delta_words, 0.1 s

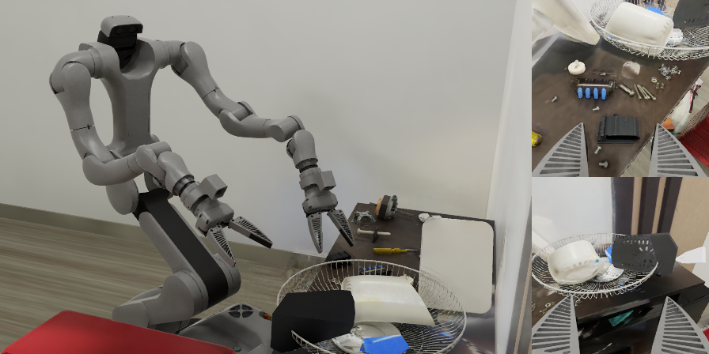R -36 668 1292, 67 43 -60, -66 -1 -75, 119. L 200 767 1530, 28 71 -65, -92 -1 -40, 94. Base. Camera 820, 0 34 94, 100 0 0

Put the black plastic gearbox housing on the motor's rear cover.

R right 0 tipaway 0 L left 1 down 9 near 6 tipaway 0 open 1 B500500500
